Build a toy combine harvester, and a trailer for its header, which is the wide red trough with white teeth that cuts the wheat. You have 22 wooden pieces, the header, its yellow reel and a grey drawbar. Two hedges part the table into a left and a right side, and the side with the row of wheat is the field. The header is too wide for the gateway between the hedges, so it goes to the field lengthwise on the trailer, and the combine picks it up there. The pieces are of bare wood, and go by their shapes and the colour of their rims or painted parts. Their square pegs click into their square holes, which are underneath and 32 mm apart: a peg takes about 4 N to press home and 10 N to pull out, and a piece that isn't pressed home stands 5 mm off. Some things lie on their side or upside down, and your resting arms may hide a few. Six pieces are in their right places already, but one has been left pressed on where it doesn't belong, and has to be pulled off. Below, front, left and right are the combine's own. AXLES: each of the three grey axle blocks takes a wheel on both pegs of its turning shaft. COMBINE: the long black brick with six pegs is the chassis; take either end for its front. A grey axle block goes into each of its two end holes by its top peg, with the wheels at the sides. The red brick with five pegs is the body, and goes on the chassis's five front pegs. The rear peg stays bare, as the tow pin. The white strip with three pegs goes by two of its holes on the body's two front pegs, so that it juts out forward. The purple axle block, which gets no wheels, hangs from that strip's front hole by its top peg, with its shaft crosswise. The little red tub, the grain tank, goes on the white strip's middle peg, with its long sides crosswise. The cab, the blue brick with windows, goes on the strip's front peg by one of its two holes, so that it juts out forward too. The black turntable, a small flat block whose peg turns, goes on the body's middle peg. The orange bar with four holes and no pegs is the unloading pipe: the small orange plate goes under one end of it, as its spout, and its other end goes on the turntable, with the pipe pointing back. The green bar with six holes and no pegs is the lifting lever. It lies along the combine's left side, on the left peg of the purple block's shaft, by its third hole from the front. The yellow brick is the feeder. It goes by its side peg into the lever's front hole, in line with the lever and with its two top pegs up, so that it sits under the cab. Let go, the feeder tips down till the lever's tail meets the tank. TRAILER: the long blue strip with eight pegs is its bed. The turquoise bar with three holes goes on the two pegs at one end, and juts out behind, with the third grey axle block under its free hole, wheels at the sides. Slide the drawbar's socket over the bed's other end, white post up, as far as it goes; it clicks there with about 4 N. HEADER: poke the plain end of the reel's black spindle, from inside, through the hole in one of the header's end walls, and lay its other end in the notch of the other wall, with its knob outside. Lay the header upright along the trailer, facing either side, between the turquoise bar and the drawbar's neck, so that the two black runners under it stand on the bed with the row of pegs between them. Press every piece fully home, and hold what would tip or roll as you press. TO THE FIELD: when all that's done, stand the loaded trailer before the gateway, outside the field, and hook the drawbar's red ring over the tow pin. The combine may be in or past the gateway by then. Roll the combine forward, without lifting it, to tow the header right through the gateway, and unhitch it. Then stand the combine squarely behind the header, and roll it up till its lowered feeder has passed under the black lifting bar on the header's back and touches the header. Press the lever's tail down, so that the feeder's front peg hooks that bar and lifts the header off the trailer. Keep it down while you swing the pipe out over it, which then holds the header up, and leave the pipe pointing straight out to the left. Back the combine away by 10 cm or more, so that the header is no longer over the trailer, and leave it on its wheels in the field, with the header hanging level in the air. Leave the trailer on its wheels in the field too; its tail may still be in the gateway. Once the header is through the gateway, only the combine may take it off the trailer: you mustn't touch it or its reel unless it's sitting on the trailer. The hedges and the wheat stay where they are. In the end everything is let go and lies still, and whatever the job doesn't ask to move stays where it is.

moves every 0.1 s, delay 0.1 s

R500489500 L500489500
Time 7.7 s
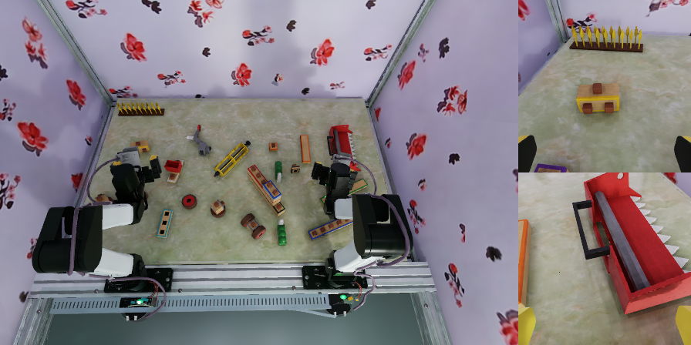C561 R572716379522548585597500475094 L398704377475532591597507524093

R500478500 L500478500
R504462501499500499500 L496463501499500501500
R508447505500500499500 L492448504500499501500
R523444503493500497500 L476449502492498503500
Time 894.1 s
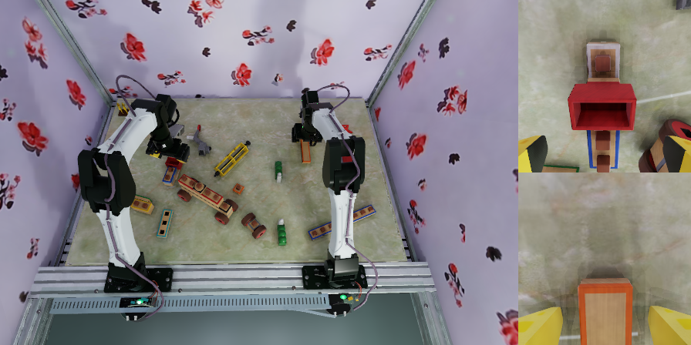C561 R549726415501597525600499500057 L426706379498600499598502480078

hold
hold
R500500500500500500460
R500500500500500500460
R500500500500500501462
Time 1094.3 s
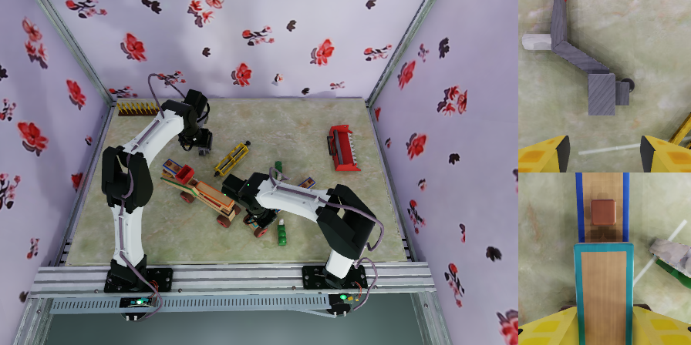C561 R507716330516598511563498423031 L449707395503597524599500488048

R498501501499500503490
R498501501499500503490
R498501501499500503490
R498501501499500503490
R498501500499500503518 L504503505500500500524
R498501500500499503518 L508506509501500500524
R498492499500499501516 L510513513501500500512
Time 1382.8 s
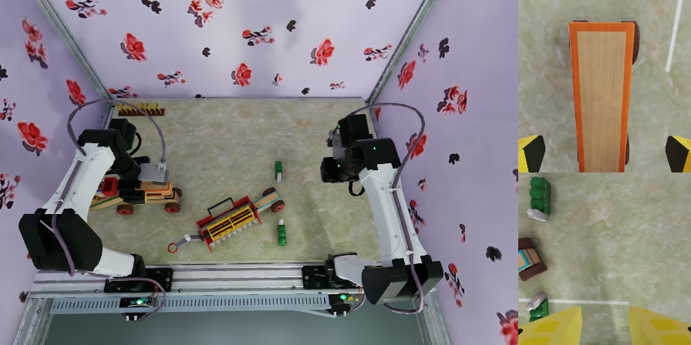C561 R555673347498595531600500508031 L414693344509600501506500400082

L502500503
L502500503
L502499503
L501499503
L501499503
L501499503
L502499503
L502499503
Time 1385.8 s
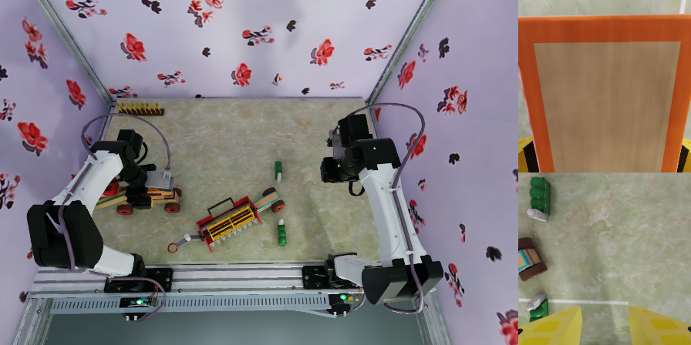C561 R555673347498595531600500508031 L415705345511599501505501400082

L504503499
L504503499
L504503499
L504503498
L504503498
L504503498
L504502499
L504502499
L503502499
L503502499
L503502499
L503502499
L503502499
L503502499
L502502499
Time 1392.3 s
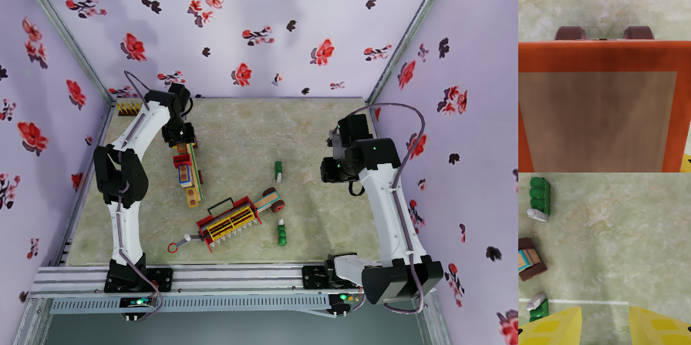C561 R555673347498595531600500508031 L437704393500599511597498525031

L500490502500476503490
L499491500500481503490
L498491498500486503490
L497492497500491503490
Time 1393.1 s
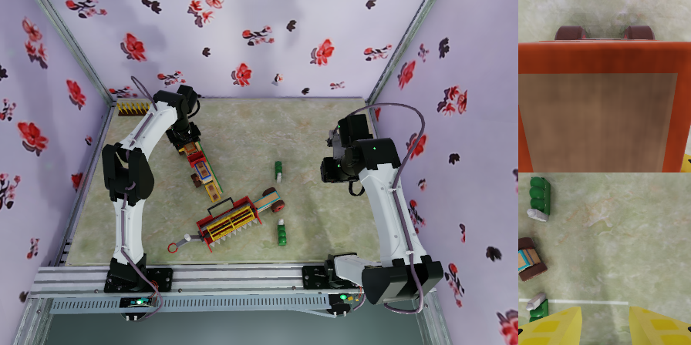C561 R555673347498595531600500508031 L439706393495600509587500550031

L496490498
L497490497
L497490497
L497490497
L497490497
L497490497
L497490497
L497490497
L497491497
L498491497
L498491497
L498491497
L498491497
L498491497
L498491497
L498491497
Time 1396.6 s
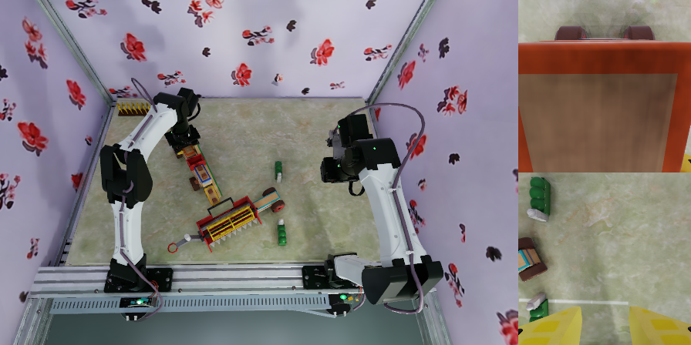C561 R555673347498595531600500508031 L438706389493600507586503551032

L504506508503501499490
L504505508503501499490
L504506508503501499490
L504505508503501499490
L504505508503501498490
L504505508503501498490
L505505508503501498490
L504505508503501499490
L504505508
L505505508503501498490
L506505509503501498490
L507505510503501498490
L508505510
L508505511503501498490
L508505511503501499490
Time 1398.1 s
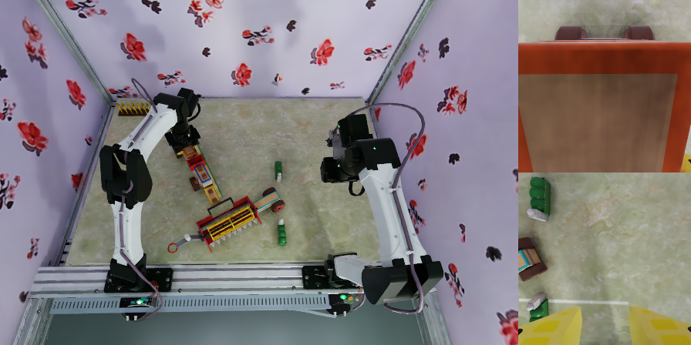C561 R555673347498595531600500508031 L438706389492599507586503551032

L507505511503500499490
L505506511503500498490
L503507510
L502508510
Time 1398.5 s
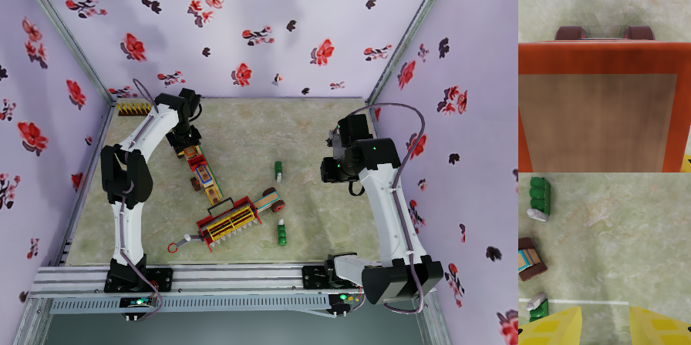C561 R555673347498595531600500508031 L439706389492599507586503551032

L501509510
L501509510
L502509509
L502509508
L502509508
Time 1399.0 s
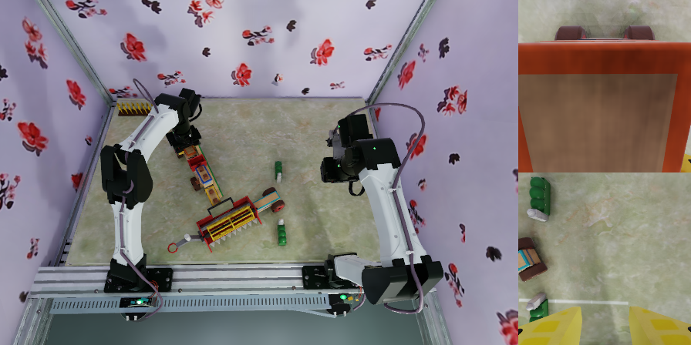C561 R555673347498595531600500508031 L439706389492599508586503551032

L502509509
L502509509
L502509509
L502509509
L502509509
L502509509
L502508508
L503508507
L503508507
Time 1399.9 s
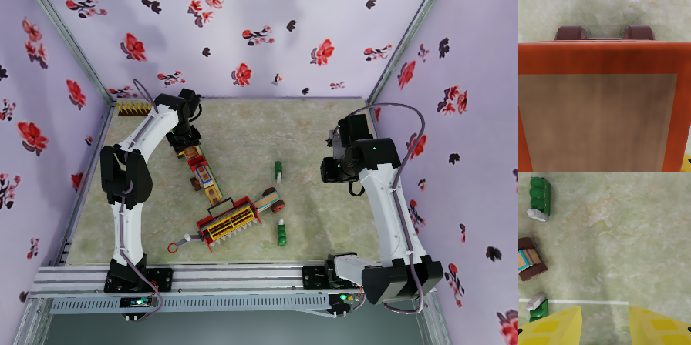C561 R555673347498595531600500508031 L439706389492599508586503551032

L503508507
L503508507
L503508507
L503508507
L503508507
L503508507
L503508507
L503507506
L502507506
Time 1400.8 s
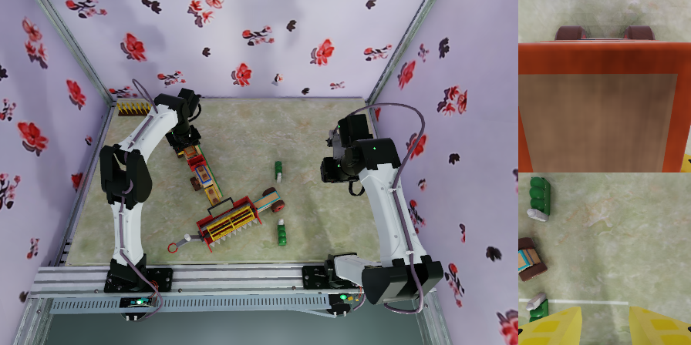C561 R555673347498595531600500508031 L439706389493599508586502550032

L502507506
L502507506
L502507506
L502507506
L502507506
L502507506
L502507506
L503507505
L504507502
L505507499
L506507496
L508507493
L509507490
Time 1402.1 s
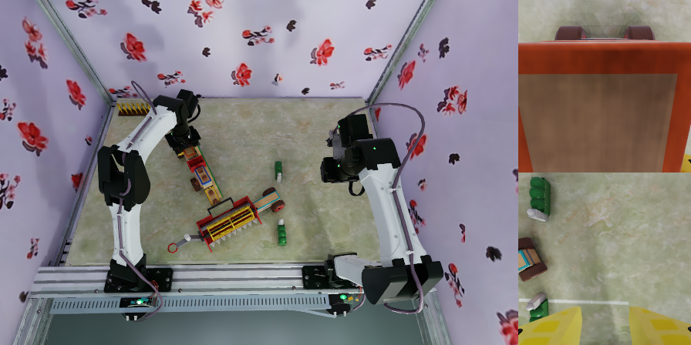C561 R555673347498595531600500508031 L439706388494599509586500550032

L510506488
L508506492
L506506493
L506506493
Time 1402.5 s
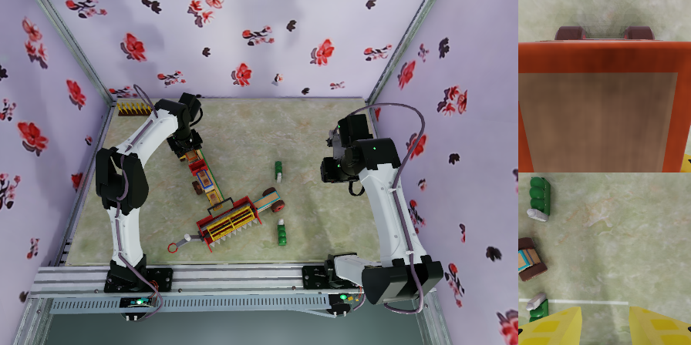C561 R555673347498595531600500508031 L441706385495599510587500550031

L506506493
L505506494
L505506494
L505506494
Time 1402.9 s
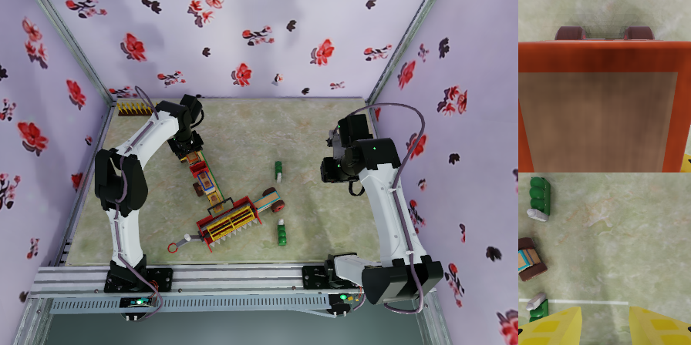C561 R555673347498595531600500508031 L442706384495599510587500549031

L505506494
L505506494
L505506494
L504506496
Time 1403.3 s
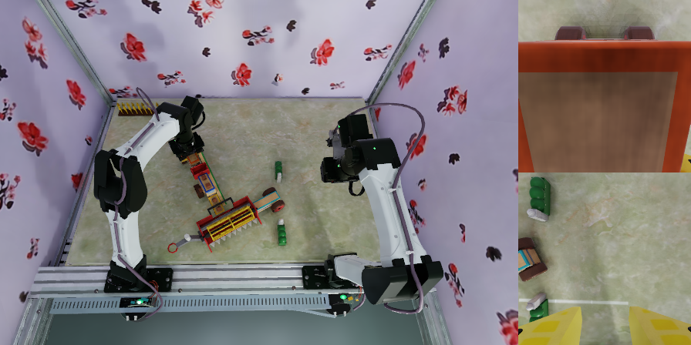C561 R555673347498595531600500508031 L443706382495599510587500549031

L503506496
L503506497
L502506498
L502506499
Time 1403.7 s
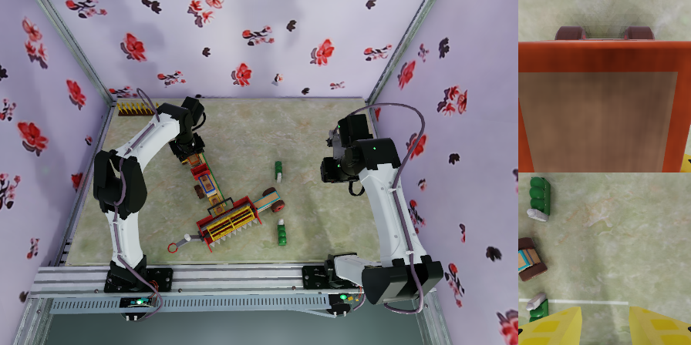C561 R555673347498595531600500508031 L443706382495599510587500549031

L502506499
L502506499
L502506499
L502506499
L502506499
L502506499
L502506499
L502506499
L502506498
L503506497
L503506497
L503506496
L504506496
L504506496
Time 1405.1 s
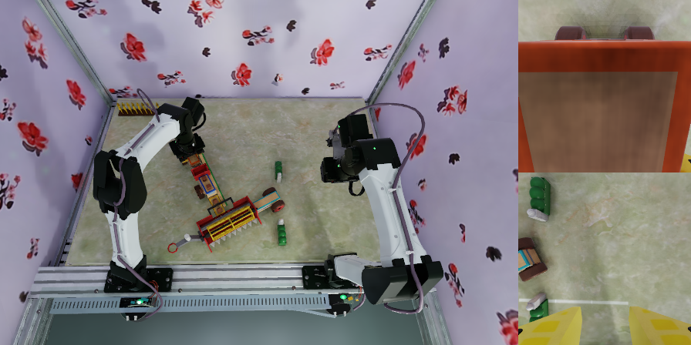C561 R555673347498595531600500508031 L443706381495599510587499549031

L504506496
L504506496
L504506496499498502490
L504506497499498502490
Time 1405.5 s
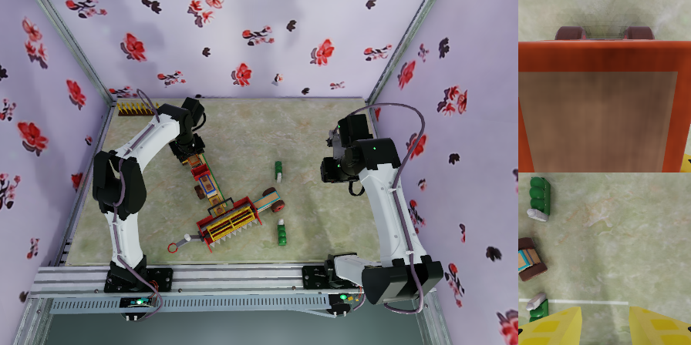C561 R555673347498595531600500508031 L443706381495599510587499549031

L504506497
L504506496
L504506496
L504506497
L504506497
L504506497
L504506497
L504506497
L504506497
R488493508501498502500 L502505499499499501490
R477486515502496503500 L500504501500500500490
R479486515502497503500 L500504501
R473491516502496504540 L500504500500500500540
R468497517502497505540 L500504501500500500540
R460497522503495507525 L500503500499500501532
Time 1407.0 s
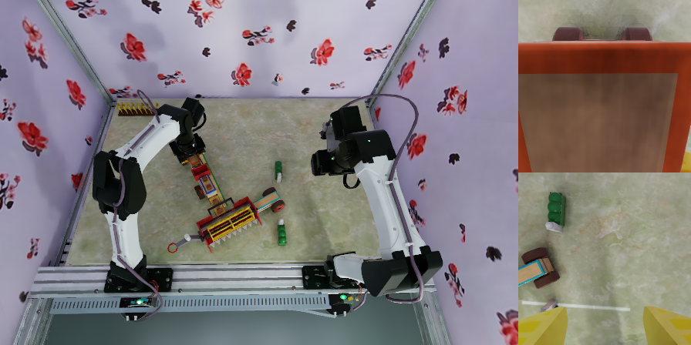C561 R548670352494594533599502513070 L445707382497599512587496549068

R456496526504495508505 L497495495498500502500
R454495527505496509500 L496489492497500503500
R452495527506496509500 L495484491496500503500
R450497524506496510500 L496477490496500503500
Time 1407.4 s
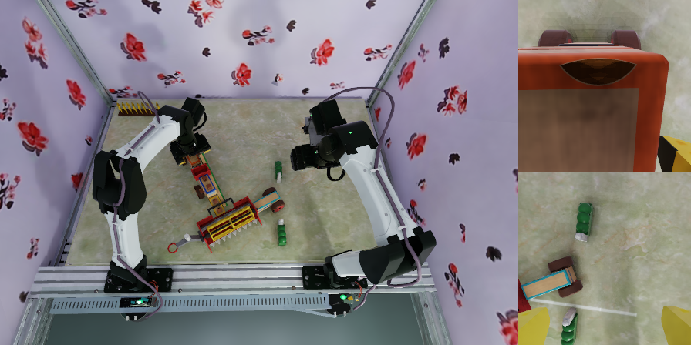C561 R537670357488594533598506518074 L445707383498599514587495549070

R449497522506496510500 L496471489497500503500
R448497521505495510500 L495470486496500504500
R447497519505495510500 L494470483494500504500
R446498517505495510500 L495467482495500504500
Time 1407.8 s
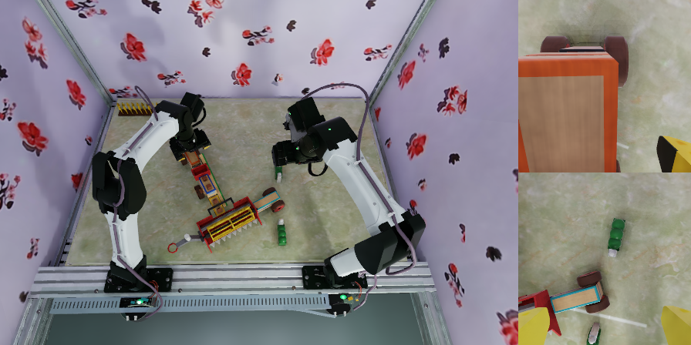C561 R523671361480592535596512524074 L446702384499599515587493549070

R446499515504495510500 L495467482495500504500
R445499513504495511500 L494469480494499504500
R445499511504496511500 L493469480493498503500
R445500509503496511500 L492470480493498503500
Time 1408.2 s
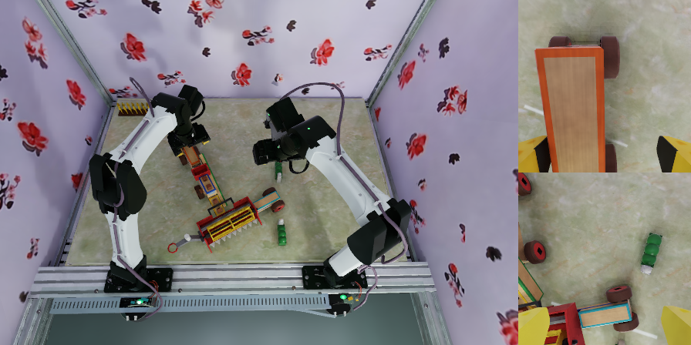C561 R509673363473590534594517529074 L446694384500599516587492548070

R444500506503495511500 L490479479490495500500
R443500505502495511500 L487488478488492497500
R443501503502495511500 L486494478486489495500
R443501501502495511500 L484497481485487493460
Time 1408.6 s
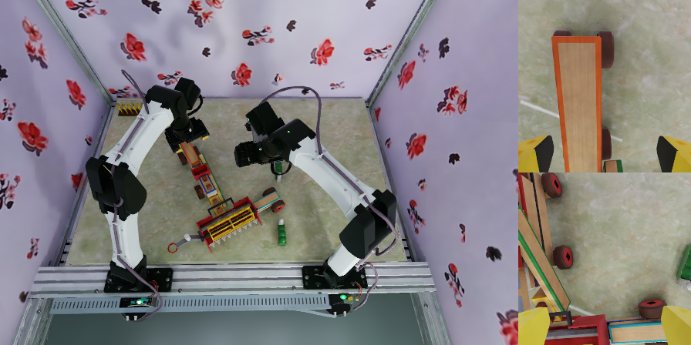C561 R495676363466588533591523534074 L447688383504599515586489551070

R444503498502495511500 L484497483486486492460
R444502497501495511500 L486498483486486491460
R444503496501495511500 L488499483486487490470
R444505494501495511500 L489500482485487490480
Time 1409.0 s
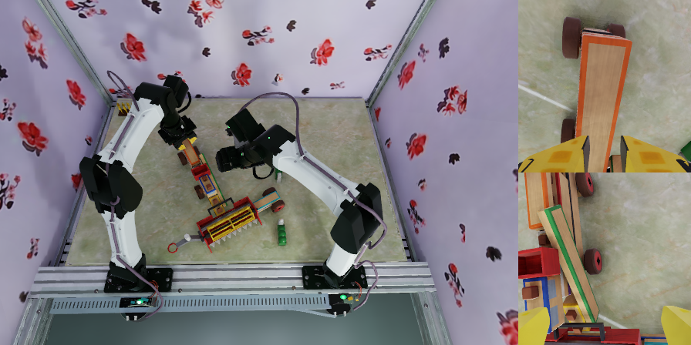C561 R481679360459586530588529539074 L443687382513599510578484561011

R445506493501495511500 L489501481485487490500
R448508493500495510500 L489501480484486490500
R454509495500496509500 L490502480484486490500
R460509497500497508500 L491500480484488490500
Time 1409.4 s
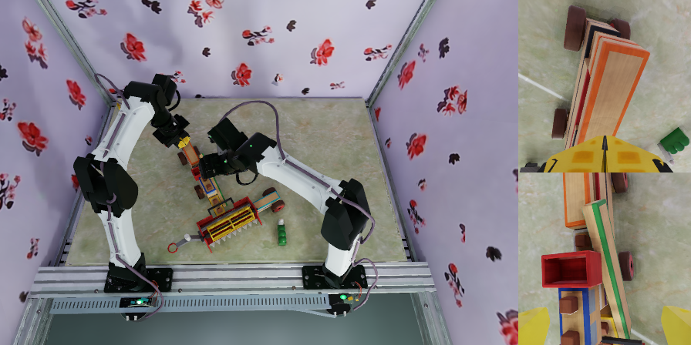C561 R468683356453584527584534542074 L441687382524597506568478570000

R467504499501498508500 L493500480485490493500
R475499500502498507500 L492499480485488490500
R481497501502498506500 L491499480483485487500
R485498501501498505500 L488498481482483484500
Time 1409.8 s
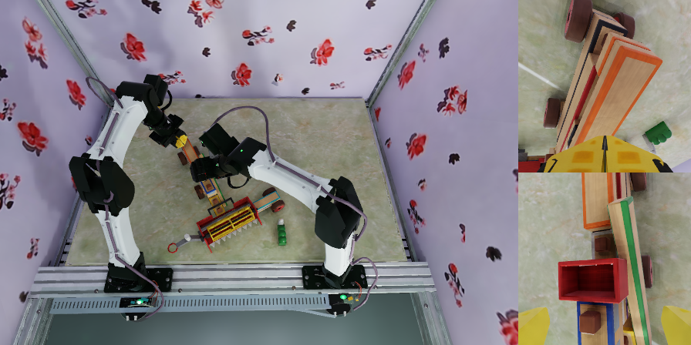C561 R462685355449582526582537543074 L439687382534594503558476578000

R486499501501498504500 L488493483483481482500
R487500500501498503500 L491492484483482482500
R488500500501499503500 L494490484484484483500
R488500500501499503500 L497488486487487485500
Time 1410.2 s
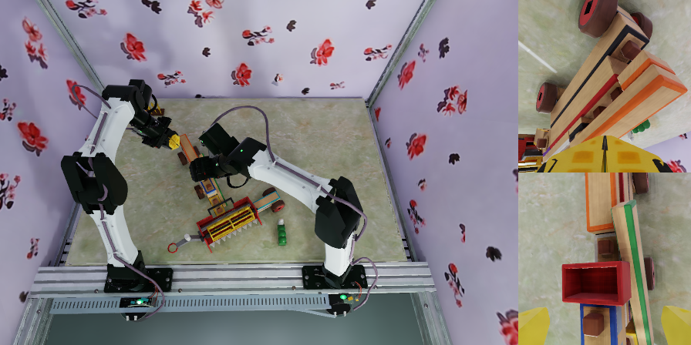C561 R462685356449582526582538543074 L435687382549587501539477589000

R488500500501498503500 L497492486487487486500
R488500500501498503500 L496494486487487486500
R488500500501498503500 L496493488490490489500
R488500501501498503500 L498490489493493492500
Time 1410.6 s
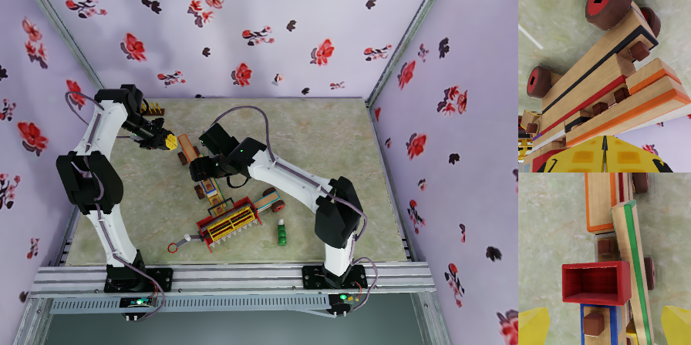C561 R462685355449582526582538543074 L433688381560580500526480595000

R488500501501498503500 L500488490495496495500
R488500501501498503500 L501488488495497497500
R488500500501498503500 L500488488495498498500
R488500500501498503500 L500488487495498498500
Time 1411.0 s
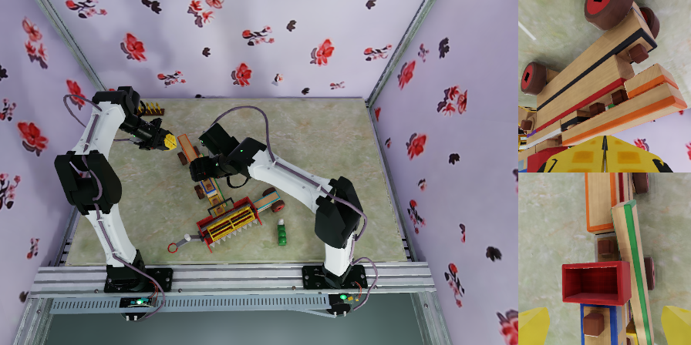C561 R462685356449582526582538543074 L432689382563578502522480595000

R489500500501498503500 L500488487495498498500
R490500500501498503500 L500488487495498498500
R490500500 L499488487495498498500
R491501500 L499489487494498499500
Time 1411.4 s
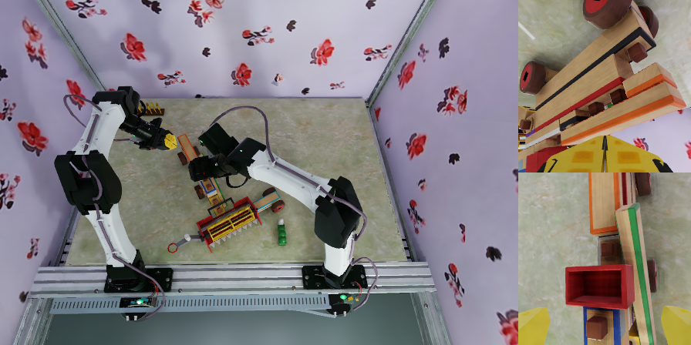C561 R461685356448581526581538543074 L433689382563577502522480595000

R491501499 L499489487494498499500
R492501499 L499489486494498499500
R492502499 L499489487495498499500
R492502499 L499489487495498499500
R492502499 L499489486494498499500
R492502499 L499489486494498499500
R492502499 L499489486494498499500
R493502499 L499489486494498499500
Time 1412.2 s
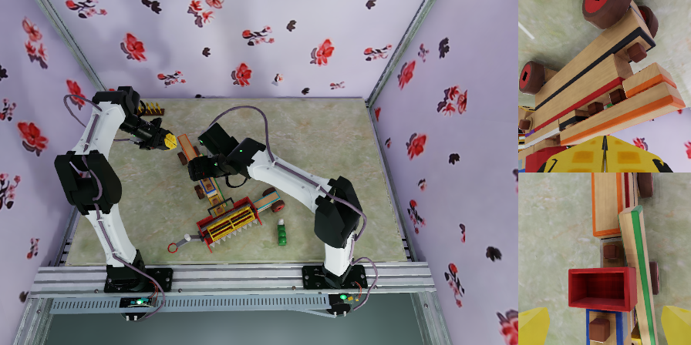C561 R460684356447580527581539544074 L433689382563577502522480595000

R495502499 L499489486495498499500
R497500500 L499489486494498499500
R497500500 L499489486495498499500
R497500500 L499490487494499499500
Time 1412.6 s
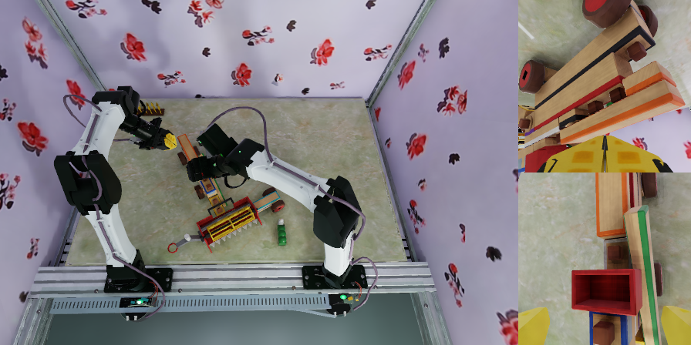C561 R459685356446580526580539544074 L433688382563577502521480596000

R498500500 L499490487494499499500
R498501500 L499490487495499499500
R497500500 L499490487495499499500
R498500500 L499490487494499499500
R498500500 L499490487494499499500
R498501500 L499490487495499499500
R498501500 L499490487495499499500
R498501500 L499490487495499499500
R498501500 L499490487495499499500
R495504501 L499490487494499499500
R493506502 L499491487495499499500
R492509502 L499493490496499499500
R492507502 L500493492496499499500
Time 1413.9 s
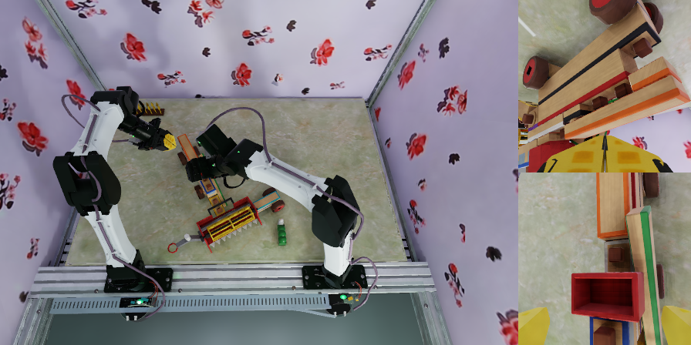C561 R458686356446580526580539545075 L432687380564577501521481596000

R492505503 L500495492496499499500
R494502503 L500496492496499499500
R494502503 L500496493496499500500
R493502503500501502500 L500496493496499500500
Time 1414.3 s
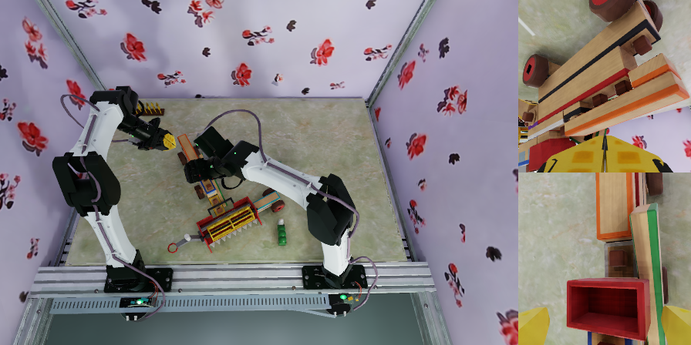C561 R457689356446580525580539545075 L433687380564577501521481596000

R493502503 L500496493496500500500
R494501503 L499496493496500500500
R496500502 L499496493497500500500
R497498501 L499496494497500500500
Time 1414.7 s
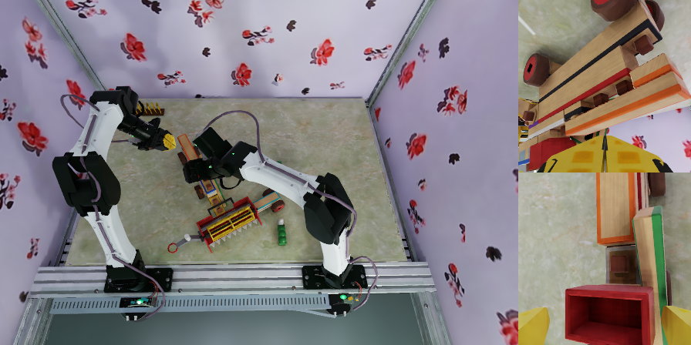C561 R455690357446580526580540545075 L433687380564577501520482596000

R498498501 L500496494
R498498500 L499496494
R498498500 L499496494
R498498500 L499496494
R498498500 L499496494
R498498500 L500496494
R499498501 L500496495
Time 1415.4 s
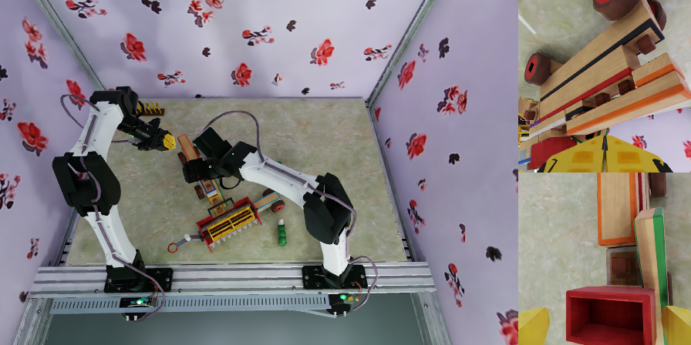C561 R455690357446580526580540545075 L433687379564577500520483596000

R498498501 L499496497
R499498500 L499496498
R499498501 L499496499
R498498501 L499496499
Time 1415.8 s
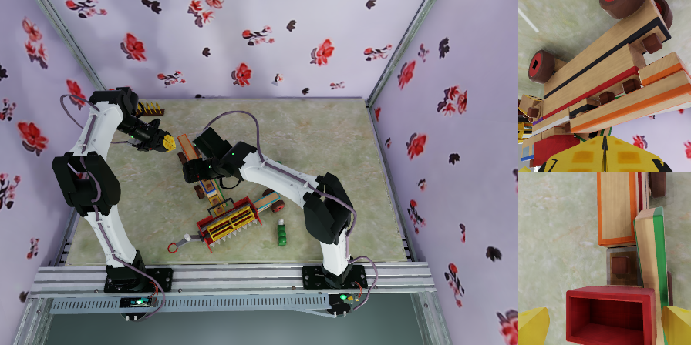C561 R455690357446580526580540544075 L433687379564577499520484597000

R498498500 L500496500
R499498501 L500496500
R499498501 L499496500
R499498501 L500497499
R499498501 L500497499
R499498501 L500496500
R499498501 L499497500
R497500501 L499497500
R496502502 L500497499
R495503504 L500497499
R494503506 L499497500
R494501508 L499497500
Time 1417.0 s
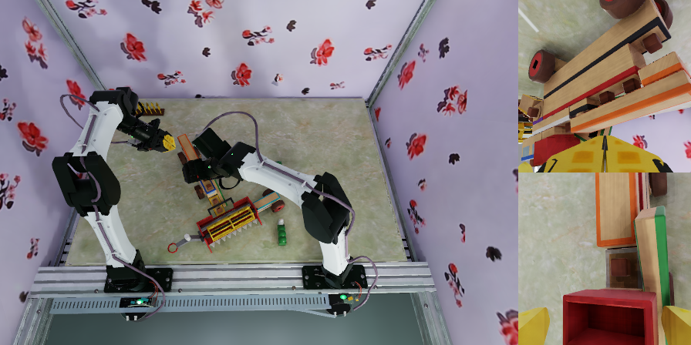C561 R454692358446580525580540544075 L433687379564577499520484597000

R494500510 L500497499
R495501511 L500497499
R496502512 L500497500
R496503511 L499497500
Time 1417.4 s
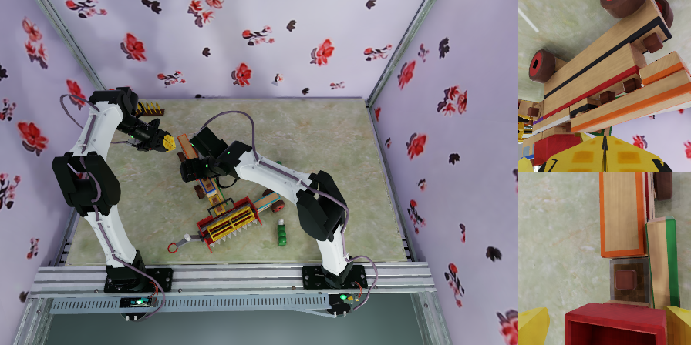C561 R452692359445580525580541544075 L433687379564577499520484597000

R496504511 L499497500
R497505511 L500497499
R498505512 L500497499
R499505511 L500497500
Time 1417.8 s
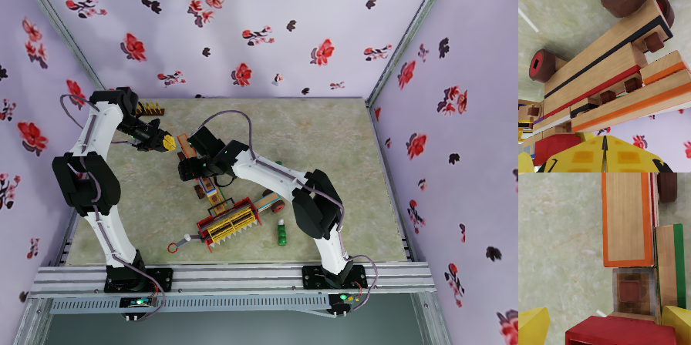C561 R450693360445580525580541544075 L433687379564577499520484597000

R499508510 L500497499
R499510509 L500497500
R500510509 L500497500
R500510508 L500497500
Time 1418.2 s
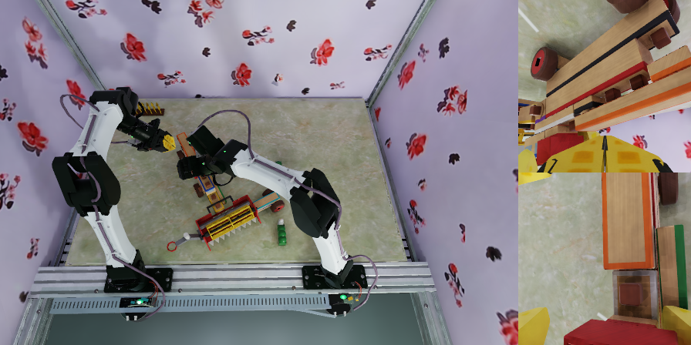C561 R449694362444579526579542544075 L433687379564577499520484597000

R500511507 L500497499
R501511506 L500497499
R502509506 L499497500
R503508505 L500497500
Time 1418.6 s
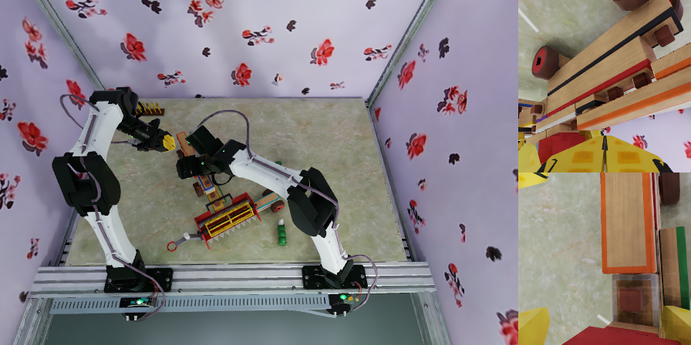C561 R448695363444579526579542544075 L433687379564577499520484597000

R503507504 L500497499
R503507504 L500498499
R503507504 L499498499
R503507504 L500498499
R503507504 L500498499
